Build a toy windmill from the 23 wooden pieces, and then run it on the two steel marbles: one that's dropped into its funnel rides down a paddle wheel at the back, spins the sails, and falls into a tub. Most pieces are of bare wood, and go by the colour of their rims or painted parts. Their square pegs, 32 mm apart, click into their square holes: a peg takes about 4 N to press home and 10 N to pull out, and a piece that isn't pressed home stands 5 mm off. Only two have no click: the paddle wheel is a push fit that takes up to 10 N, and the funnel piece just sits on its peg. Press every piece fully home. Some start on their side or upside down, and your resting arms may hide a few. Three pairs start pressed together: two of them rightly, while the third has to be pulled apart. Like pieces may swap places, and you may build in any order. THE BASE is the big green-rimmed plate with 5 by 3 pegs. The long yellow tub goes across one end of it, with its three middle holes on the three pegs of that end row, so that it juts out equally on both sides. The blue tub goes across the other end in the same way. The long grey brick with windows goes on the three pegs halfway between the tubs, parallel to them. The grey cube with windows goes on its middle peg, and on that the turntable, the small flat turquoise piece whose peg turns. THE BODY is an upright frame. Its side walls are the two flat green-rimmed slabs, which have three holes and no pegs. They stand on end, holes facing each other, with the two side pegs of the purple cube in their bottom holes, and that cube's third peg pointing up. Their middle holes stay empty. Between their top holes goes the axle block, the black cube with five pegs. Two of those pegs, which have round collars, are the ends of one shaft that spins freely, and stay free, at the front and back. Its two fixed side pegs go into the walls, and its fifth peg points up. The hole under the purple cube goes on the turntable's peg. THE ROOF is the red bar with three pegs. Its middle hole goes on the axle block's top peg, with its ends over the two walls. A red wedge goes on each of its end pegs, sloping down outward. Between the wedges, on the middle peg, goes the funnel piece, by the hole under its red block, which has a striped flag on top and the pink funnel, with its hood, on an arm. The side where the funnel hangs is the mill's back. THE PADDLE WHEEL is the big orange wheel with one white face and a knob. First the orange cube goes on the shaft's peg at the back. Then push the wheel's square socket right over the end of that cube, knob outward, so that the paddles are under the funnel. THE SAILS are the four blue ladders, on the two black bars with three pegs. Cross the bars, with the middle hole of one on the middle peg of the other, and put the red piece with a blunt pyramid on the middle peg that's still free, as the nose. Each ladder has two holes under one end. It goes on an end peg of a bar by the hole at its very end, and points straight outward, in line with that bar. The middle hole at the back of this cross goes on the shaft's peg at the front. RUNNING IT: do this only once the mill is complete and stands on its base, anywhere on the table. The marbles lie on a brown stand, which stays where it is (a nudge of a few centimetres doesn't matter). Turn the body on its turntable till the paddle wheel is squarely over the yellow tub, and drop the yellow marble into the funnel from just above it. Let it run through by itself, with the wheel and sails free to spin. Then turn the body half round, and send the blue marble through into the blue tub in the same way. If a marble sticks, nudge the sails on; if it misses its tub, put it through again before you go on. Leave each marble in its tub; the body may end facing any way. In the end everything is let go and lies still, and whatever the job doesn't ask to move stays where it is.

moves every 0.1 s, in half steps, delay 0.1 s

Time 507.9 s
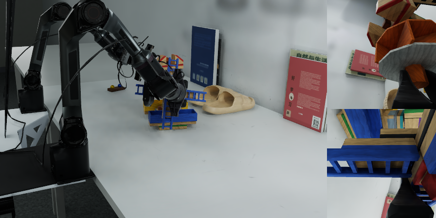C518 R519579537525533591515406530031 L497570583578518440468594487024

R550462556531484531490
R536462562529484528490
R520466554523486520490
R498468550519488512490
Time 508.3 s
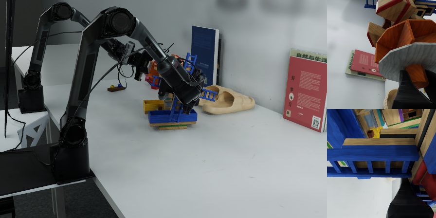C518 R527578544515524596530407519031 L497570583578518440468594487024

R485468544513490504490
R482466540511492501490
R488464534512496499490
R492466530512498499490
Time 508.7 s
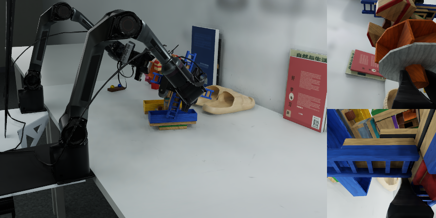C518 R524578549509523597531407519031 L497570583578518440468594487024

R496468522512500499490
R498470521510500498490
R498470521510500498490
R495472524510500498490
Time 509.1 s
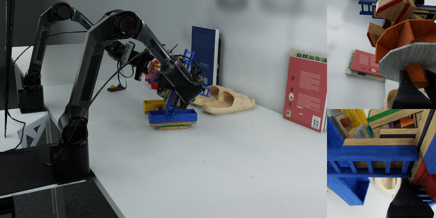C518 R523577551508521597532407518031 L497570583578518440468594487024

R495472524510500498490
R496472522509500500490
R497472519509500500490
R498472517509500500490
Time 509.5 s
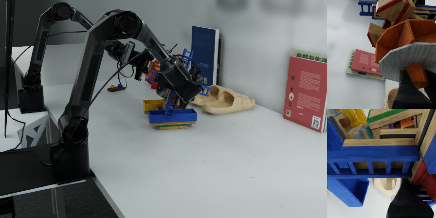C518 R523577553509521597531407517031 L497570584578518440468594487024

R497472516509500500490
R497472516509500500490
R498474517509500500490
R497474514507500499490
R497476510507498499490 L500500496
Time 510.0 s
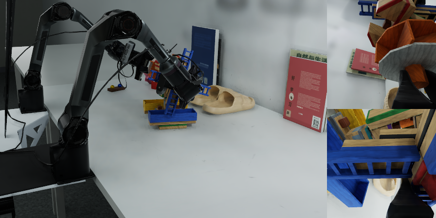C518 R523576553509520597531407517031 L497570584579518441468594487024

R499480506505498498490 L500500496
R498482504 L498502495
R498484504 L498502495
R499486502 L498502495
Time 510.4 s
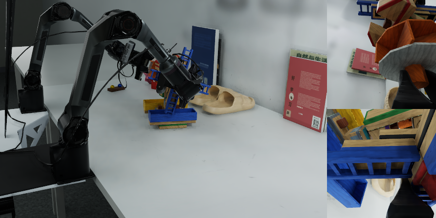C518 R523575554509520598531406516031 L497570584579518441468594487024

R497488501 L498502495
R504506493 L500502496
R507518490494504499490 L500502496
R507520490494504499490 L500502496
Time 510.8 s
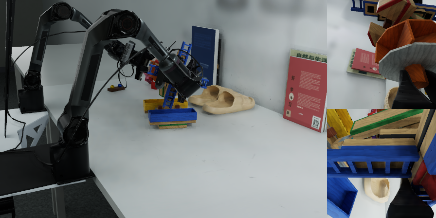C518 R521571556507515599531406512031 L497570584579518441468594487024

R507518490494504499490
R504516491496502500490
R503512495
R499508497
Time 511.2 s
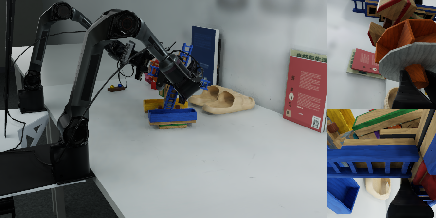C518 R522572555509516598531406513031 L497570584579518441468594487024

R498508499
R498506499
R500506500
R500504500
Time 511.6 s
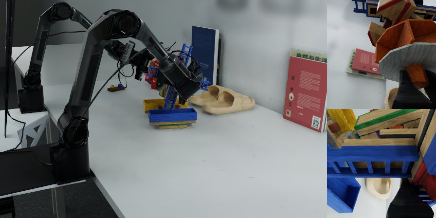C518 R522573555508517598530406513031 L497570584579518441468594487024

hold
hold
hold
R499502506499498506490
R501504512498496513490
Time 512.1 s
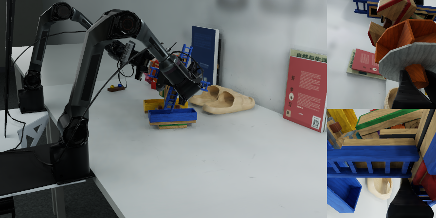C518 R522573555508517598531406514031 L497570584579518441468594487024

R501504516497494519490
R502498519499494515490
R498494517500496509490
R496492513
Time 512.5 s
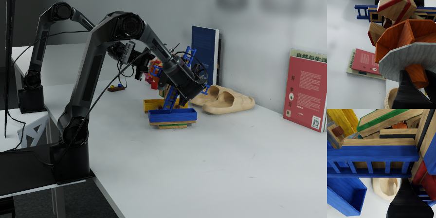C518 R523575556505519598539409516031 L497570584579518441468594487024

R494492513
R496492512
R497492510
R500492509
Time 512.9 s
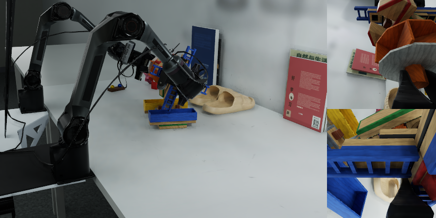C518 R522575557504519598540410516031 L497570584579518441468594487024

R500492509
R500492509
R499492506
R501494503
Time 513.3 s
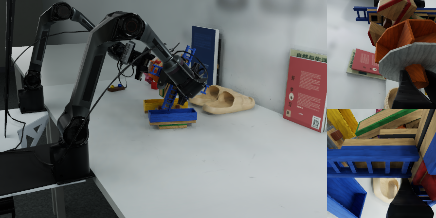C518 R522575558504519598539410516031 L497570584579518441468594487024

R502496501
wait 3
R498496504
R497496505
R496496507
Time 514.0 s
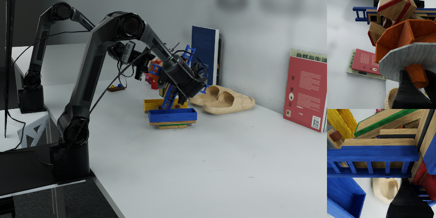C518 R522575558504519598539410516031 L497570584579518441468594487024

R499496506
R499496506
R499496506
R497496505
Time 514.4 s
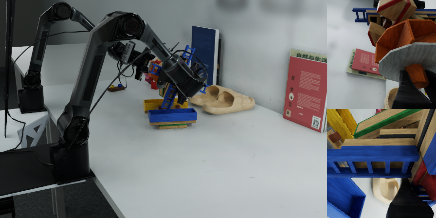C518 R522575559504519598540410516031 L497570584579518441468594487024

R497496505
R498496504
R498496504
R498496504
R496496503
R496496503
R496496503
R496496503
R496498503
R497498501
R497498501
R497498501
hold
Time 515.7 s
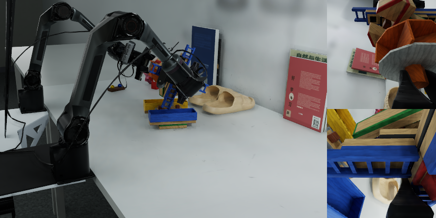C518 R522574560504519598539410516031 L497570584579518441468594487024

hold
R504500496
R504500496
R489498508504492497490 L494494486498504499490
R476494522509484495490 L489490472499510497490
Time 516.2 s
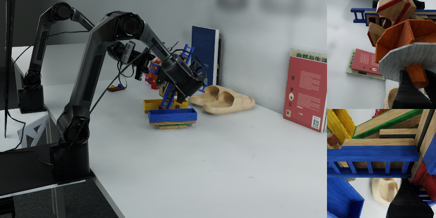C518 R521574560504519598539409516031 L497570584578518441468594487024

R459488533511480496490 L482486451496518496490
R441486542512476499490 L474480431495524493490
R443486539509480500490 L475480434495524493490
R447486534509480500490 L476482439494522495490
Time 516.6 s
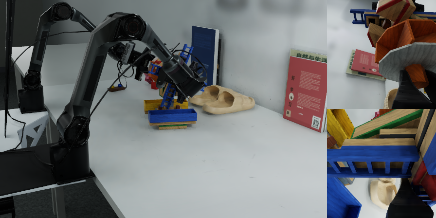C518 R521574561502517599537408515031 L497570583578518440468594487024

R450486533506480501490 L479482443494520495490
R453486532504480500490 L479482447496520496490
R451486532504482500490 L479482447496520496490
R452486530504484500490 L480482446494520495490
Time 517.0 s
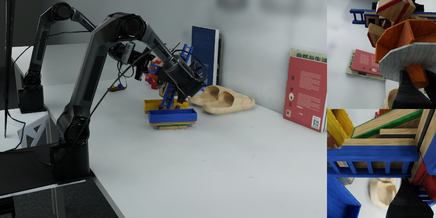C518 R521574561501517598537408516031 L497570583578518440468594487024

R452488530506486501490 L480482446494520495490
R450488529506486501490 L480482446494520495490
R450490529508486502490 L480482446494520495490
R452490530510486503490 L480482446496520496490
R451490532510482503490 L480482446496520496490
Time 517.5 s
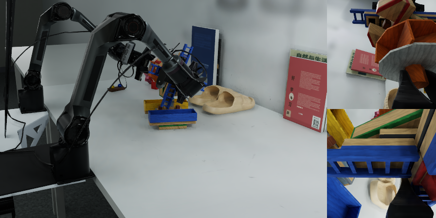C518 R521574561502517599537408515031 L497570583578518440468594487024

R453490532510480503490 L480482446494520495490
R453490532508478502490 L480482446494520495490
R453490532506476501490 L480482446494520495490
R453488532506480501490 L478482445494520495490
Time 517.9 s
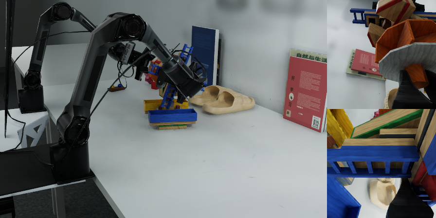C518 R521574562501517599537408515031 L497570584578518441468594487024

R452488530506482501490 L478482445494520495490
R463490522506488501490 L485486459496514496490
R471494517504490502490 L488490470497510496490
R480496514504492502490 L491492478499508497490
R484496510502494501490 L494494486498506499490
R489498508502496501490 L494494490498504499490
R493500505 L496496494500502500490
R496500503502498501490 L498498499500500500490
R499500502502500501490 L500498504
R501500498
R503502495
R503502495
R502500496
hold
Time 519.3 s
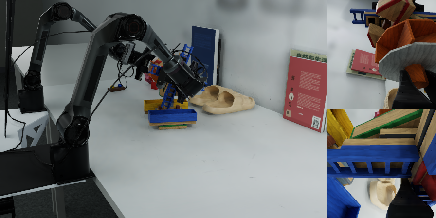C518 R521574562501517599537408515031 L497570584578518441468594487024

hold
hold
hold
R495500502 L496498494
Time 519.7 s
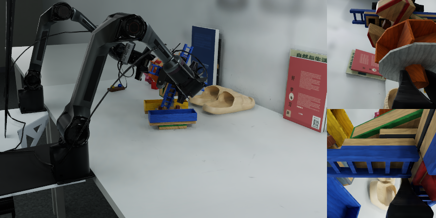C518 R521574562501517599537408515031 L497570583578519440468594487024

R490498506500496500490 L495496487498504499490
R484496510500494500490 L493494479499508497490
R479494512503492499490 L490492471497510496490
R473492514503490499490 L487490463496514496490
R467490517504488500490 L485488454496516496490
R466490519504488500490 L484486452496516496490
R461490521504486500490 L483484449496518496490
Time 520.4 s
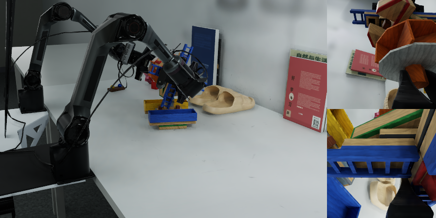C518 R521574561501516599537408515031 L497570583578518440468594487024

R462490519504486500490 L483486449496518496490
R463490520504486500490 L483486449496518496490
R470490516503490499490 L486488460496514496490
R479492512503492499490 L491490469497510496490
R479494512503492499490 L491490469497510496490
R482494509503494499490 L491492473499508497490
R488496507 L492494480499506497490
R491496505501496498490 L495496484
R491496505 L495496487499504497490
R496498503500498500490 L497498492501502498490
R500498500500500500490 L499500497
L497500496500500500490
R500498500 L499498497
R500498500 L499500497
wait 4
L499500497500500500514
L499500497500500500509
L498500499500500500507
hold
hold
